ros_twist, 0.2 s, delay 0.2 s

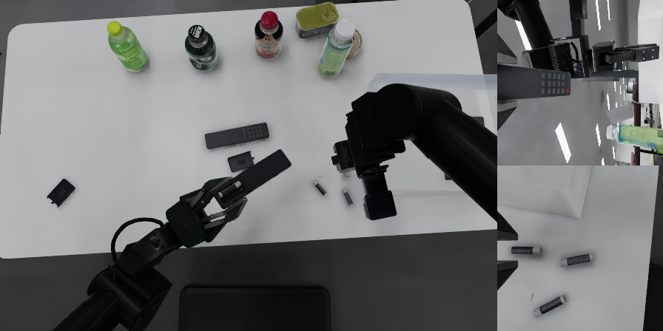R 469 -208 64, 2 -10 -99, -20 97 -10, 21. L 385 40 208, 53 -79 29, 83 56 0, 38. Camera 304 1 853, 20 2 -98, 1 -100 -2

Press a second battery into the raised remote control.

right_twist: {linear: {x: 0.002, y: -0.001, z: 0.000}, angular: {x: 0.00, y: 0.00, z: 0.00}}
right_gripper: {position: 0.022}
left_twist: {linear: {x: 0.000, y: 0.000, z: 0.000}, angular: {x: 0.00, y: 0.00, z: 0.00}}
left_gripper: {position: 0.022}
